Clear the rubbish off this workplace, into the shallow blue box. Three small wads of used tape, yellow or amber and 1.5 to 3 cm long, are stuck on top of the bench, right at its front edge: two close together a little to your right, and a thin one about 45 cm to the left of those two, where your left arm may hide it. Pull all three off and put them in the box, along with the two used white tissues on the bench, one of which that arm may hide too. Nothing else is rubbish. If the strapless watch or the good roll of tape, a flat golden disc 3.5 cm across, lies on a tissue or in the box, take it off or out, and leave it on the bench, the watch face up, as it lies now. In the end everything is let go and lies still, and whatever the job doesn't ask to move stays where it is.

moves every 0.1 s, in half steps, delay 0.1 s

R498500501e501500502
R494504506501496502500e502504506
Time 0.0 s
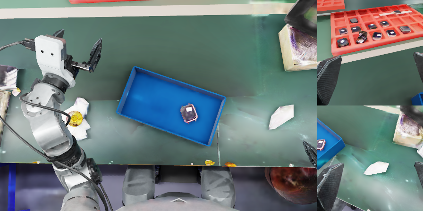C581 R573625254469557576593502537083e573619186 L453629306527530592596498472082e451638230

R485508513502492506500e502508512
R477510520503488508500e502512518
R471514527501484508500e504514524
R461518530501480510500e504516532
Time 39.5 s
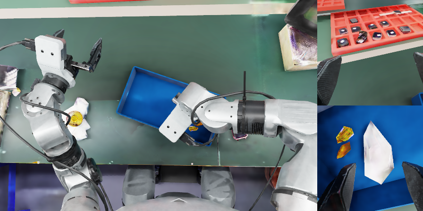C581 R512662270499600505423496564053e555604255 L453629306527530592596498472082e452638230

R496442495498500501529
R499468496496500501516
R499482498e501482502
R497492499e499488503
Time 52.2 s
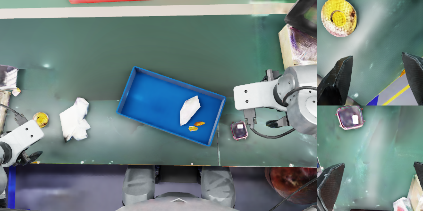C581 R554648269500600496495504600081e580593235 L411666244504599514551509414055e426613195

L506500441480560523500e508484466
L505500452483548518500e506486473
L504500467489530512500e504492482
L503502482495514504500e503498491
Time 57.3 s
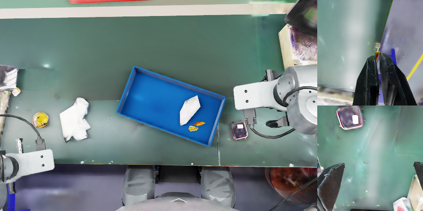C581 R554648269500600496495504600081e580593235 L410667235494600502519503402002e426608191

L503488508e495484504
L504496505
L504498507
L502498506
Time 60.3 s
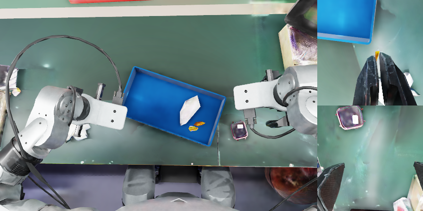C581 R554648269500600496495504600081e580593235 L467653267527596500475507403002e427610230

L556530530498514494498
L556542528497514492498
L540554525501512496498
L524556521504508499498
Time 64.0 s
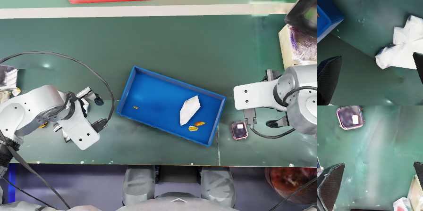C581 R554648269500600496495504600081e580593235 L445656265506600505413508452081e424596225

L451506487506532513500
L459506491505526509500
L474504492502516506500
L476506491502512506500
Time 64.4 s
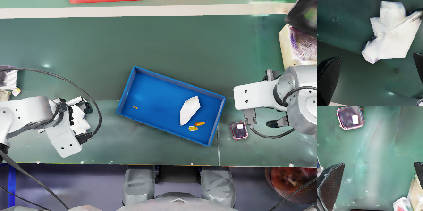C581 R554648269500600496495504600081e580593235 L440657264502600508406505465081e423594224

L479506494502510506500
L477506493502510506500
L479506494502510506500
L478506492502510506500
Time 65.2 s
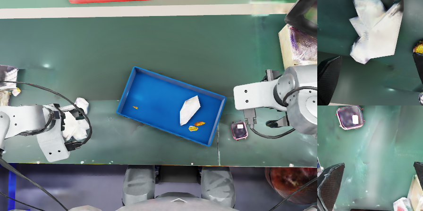C581 R554648269500600496495504600081e580593235 L435658263500599511403502478081e423593222

L492502496
L494502496
L494502496
L495500497
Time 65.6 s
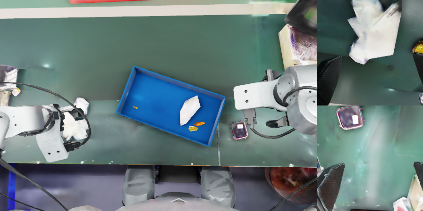C581 R554648269500600496495504600081e580593235 L435658263499599511403502478081e423593222

L496500499
hold
hold
hold
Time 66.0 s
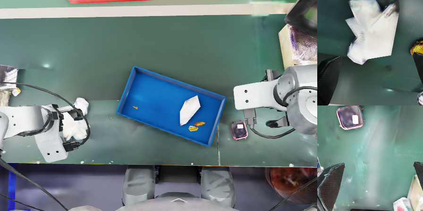C581 R554648269500600496495504600081e580593235 L434658263499599511403501477081e423593222

hold
L501518497500498500500
L503532497
L504532499500496500500
L504528501
L503526501
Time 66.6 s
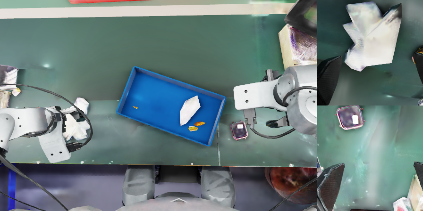C581 R554648269500600496495504600081e580593235 L435663262499599510403502475081e423595222

L502526499
L500522500
L500520500
L500520500
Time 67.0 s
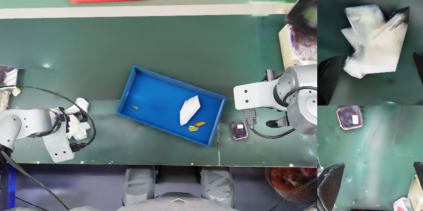C581 R554648269500600496495504600081e580593235 L435667262499599510403502475081e423597223

L499514498
L500512500
L502512499
L502510499500500500460
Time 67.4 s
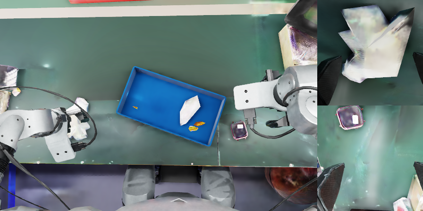C581 R554648269500600496495504600081e580593235 L435669262499599510403502475081e423598223

L501506497500500500460
L501504497500500500460
L501506497500500500460
L499506498501500502460
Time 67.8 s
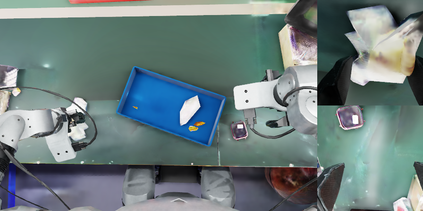C581 R554648269500600496495504600081e580593235 L435669262500599511403503475055e423598223

L499506498501500502460
L501506497
L501506497
L501506497
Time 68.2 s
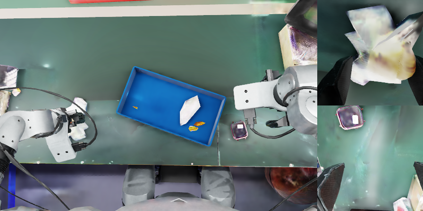C581 R554648269500600496495504600081e580593235 L435669262500599511403503475055e423598223

L501506497
L501506497
L501506497
L501506497
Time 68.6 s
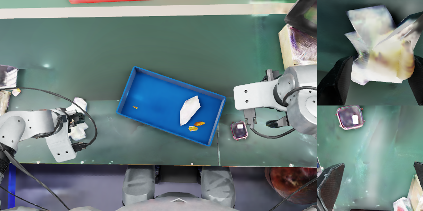C581 R554648269500600496495504600081e580593235 L435669262500599511403502475055e423598223

L501506497
L501506497
L501506497
L501506497
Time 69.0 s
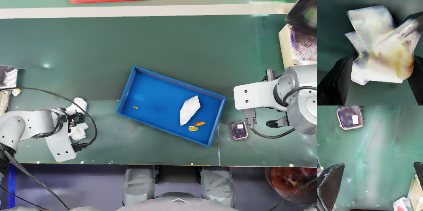C581 R554648269500600496495504600081e580593235 L435669262500599512403502475055e423598223

L501506497
L501506497
L501506497
L501506497
L501506497
L501506497
L501506497
L501506497
L501506497
L501506497
L501506497
L501506497
L501506497
L501506497
L501494497
L501484497
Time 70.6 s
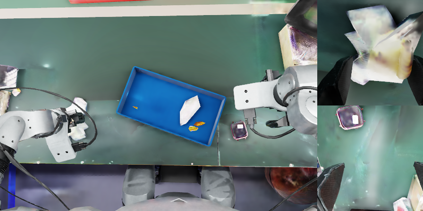C581 R554648269500600496495504600081e580593235 L434668262499599512403502475052e423597223

L501480497
L504478499497500499460
L509484495497502497468
L507484496497502497485
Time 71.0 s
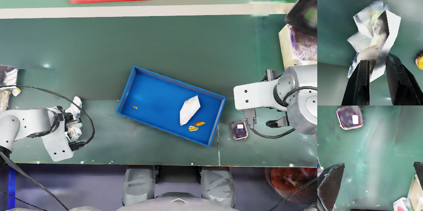C581 R554648269500600496495504600081e580593235 L434665263499599512403502475009e423596222

L503482497499500498491
L504480501500500500491
L504486501500500500492
L505492503
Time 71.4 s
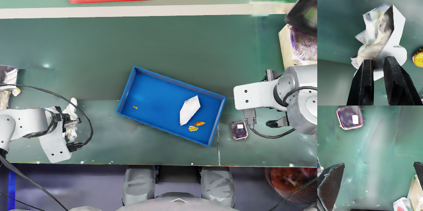C581 R554648269500600496495504600081e580593235 L434662262499599511403501475009e423594222

L503496501
hold
hold
hold
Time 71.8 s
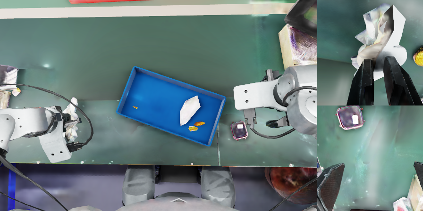C581 R554648269500600496495504600081e580593235 L435662262499599511403502475009e423594222

hold
hold
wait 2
L523488505499492496492
L546476512496486493492
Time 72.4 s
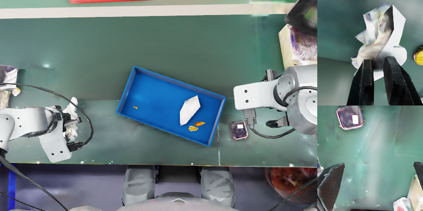C581 R554648269500600496495504600081e580593235 L435661262499599511403501474009e423595223

L566470516494482489492
L573470516492480488492
L571472512492478488492
L570474513490478489492
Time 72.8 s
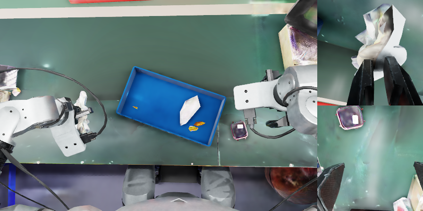C581 R554648269500600496495504600081e580593235 L448654267504600508408506462009e424597227

L570476513490478489492
L570476514492478488492
L570476514492478488492
L570478514492478488492
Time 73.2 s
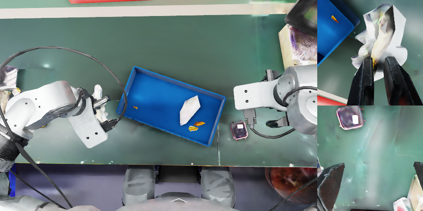C581 R554648269500600496495504600081e580593235 L460650270510599504414511450009e427600233

L573480516492478490492
L571482516492476490492
L571486518492476490492e530500547
L571490518491476491492e533496548
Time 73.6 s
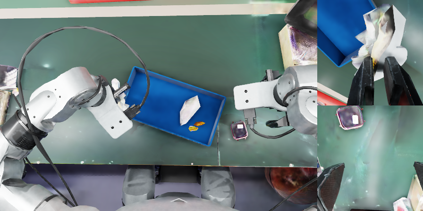C581 R554648269500600496495504600081e580593235 L471646273515599502421513440009e431602239

L571506516491478491492
L570520514490478489492
L552538516495480491492
L537552517499486496492e526516521
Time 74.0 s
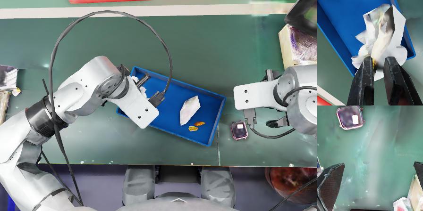C581 R554648269500600496495504600081e580593235 L483649275521598498430514430009e436604246

L519568513502492499492e516518511
L508578506
L506564504
L506534504504504501540
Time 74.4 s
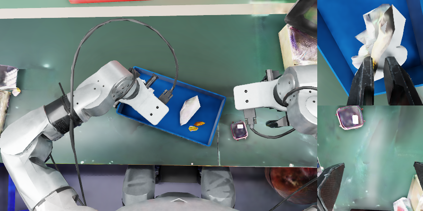C581 R554648269500600496495504600081e580593235 L485661275522598498434513426009e439608247

L504510507504504501540
L503502503504502501537
L507498502504502499518
L507498502504502499505
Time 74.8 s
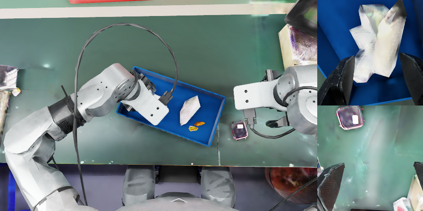C581 R554648269500600496495504600081e580593235 L485663276521598498433513427054e439609247

L506498504
L505498503
L504498501
L504480501
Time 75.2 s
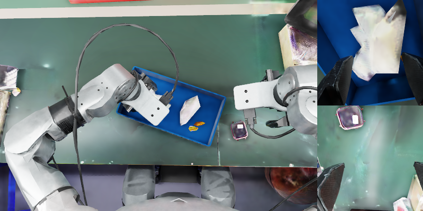C581 R554648269500600496495504600081e580593235 L485663276521598499433514427055e439608247

L503460501
L500430500500500500527
L501412497497500499527
L503438497497500499515
